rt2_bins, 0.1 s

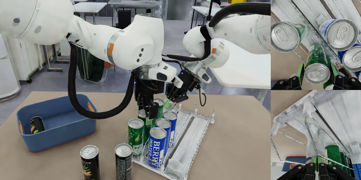R 593 -142 73, -29 55 -79, -89 -46 0, 0. L 427 -36 125, 1 -1 -100, -93 -36 0, 61. Camera -153 9 562, 87 -1 -49, 0 -100 3

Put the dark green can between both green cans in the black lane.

0 128 128 128 128 128 128 255 128 128 136 128 128 128 65
